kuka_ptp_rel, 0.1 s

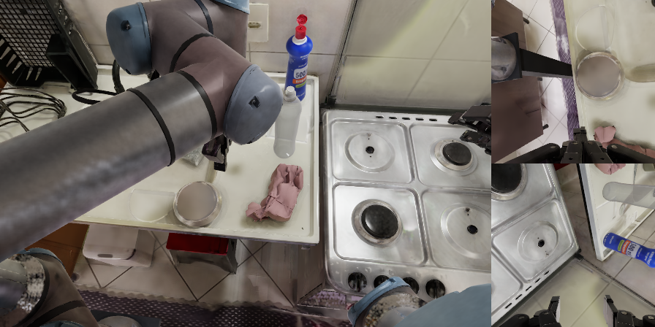R joints 40 -107 137 -132 -40 -14, 482 -365 306, 67 38 -64, 24 70 67, 51. L joints 49 -88 102 -84 -101 60, 358 107 304, -37 6 -93, 92 -13 -37, 0. Camera 77 -1 835, 47 10 -88, 11 -99 -5

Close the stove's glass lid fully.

R: PTP_REL {A1 0.97, A2 2.50, A3 -0.77, A4 -6.81, A5 0.26, A6 7.43}
R: GRIP(51.8)
